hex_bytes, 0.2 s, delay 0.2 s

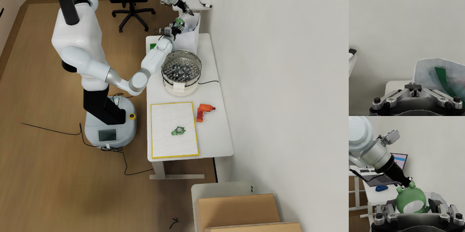R 41 1045 1292, 36 10 93, 93 -2 -35, 64. L 148 1115 1460, 73 68 7, 6 4 -100, 3. Camera 1415, 0 89 45, 100 0 0

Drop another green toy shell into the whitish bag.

7F97EC8157FF8077F9093800800800800800800FFF
